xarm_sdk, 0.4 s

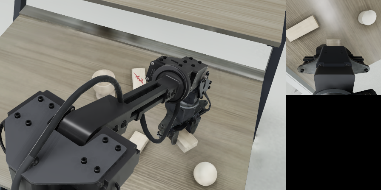R 303 -63 61, -3 1 -100, 83 -55 -2, 29. Camera -20 -124 593, 56 23 -80, 38 -92 0
arm.set_servo_cartesian([302.9, -62.6, 60.5, -178.6, 0.5, 56.6])
arm.set_gripper_position(435)

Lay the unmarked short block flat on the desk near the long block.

arm.set_servo_cartesian([250.2, -56.7, 44.6, -179.1, 0.2, 72.3])
arm.set_gripper_position(0)
